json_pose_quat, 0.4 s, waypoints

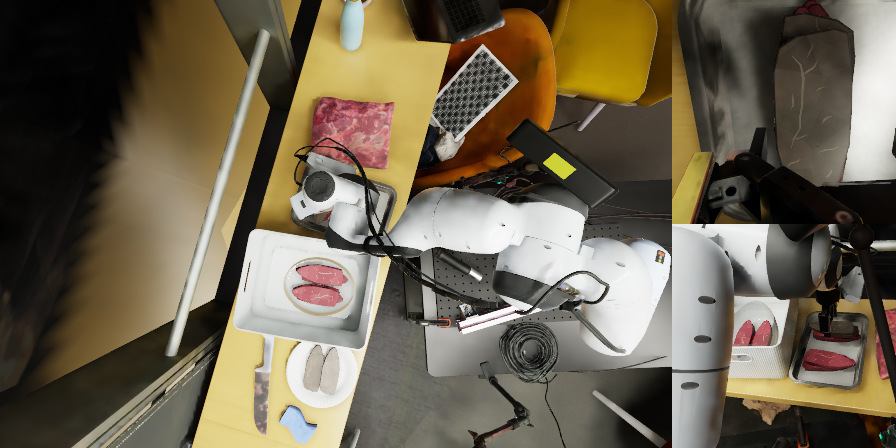R 634 -249 53, -2 0 -100, -94 35 2, 89. Camera 603 -141 1175, 0 -3 -100, -100 2 0
{"arm": {"position": [0.634, -0.249, 0.053], "rotation": [0.009, 0.570, -0.821, -0.006], "gripper": 0.089}}

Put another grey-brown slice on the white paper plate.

{"arm": {"position": [0.642, -0.254, 0.045], "rotation": [0.002, 0.582, -0.813, -0.001]}}
